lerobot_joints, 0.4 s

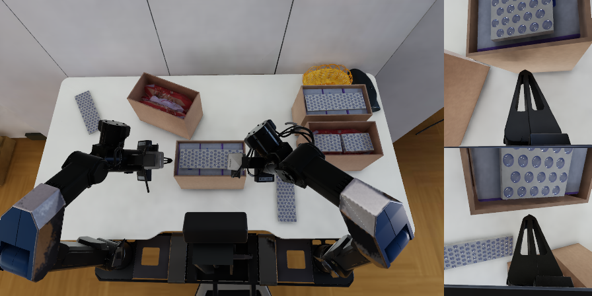R joints 44 99 -78 42 0 -51, 252 -88 133, 35 30 -89, 93 1 37, 0. L joints -16 88 -52 22 -38 70, 251 157 123, 25 -70 -67, -94 -2 -33, 0. Camera -12 -16 861, 38 2 -92, 2 -100 -2
{"right_j1.pos": 43.9, "right_j2.pos": 99.1, "right_j3.pos": -78.0, "right_j4.pos": 41.9, "right_j5.pos": 0.0, "right_j6.pos": -50.6, "right_grip.pos": 0, "left_j1.pos": -15.6, "left_j2.pos": 87.6, "left_j3.pos": -52.4, "left_j4.pos": 22.3, "left_j5.pos": -37.7, "left_j6.pos": 70.3, "left_grip.pos": 0}

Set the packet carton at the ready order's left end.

{"right_j1.pos": 46.3, "right_j2.pos": 102.0, "right_j3.pos": -81.9, "right_j4.pos": 44.1, "right_j5.pos": -1.3, "right_j6.pos": -48.3, "right_grip.pos": 0, "left_j1.pos": -18.6, "left_j2.pos": 87.8, "left_j3.pos": -52.4, "left_j4.pos": 20.0, "left_j5.pos": -36.5, "left_j6.pos": 67.5, "left_grip.pos": 0}
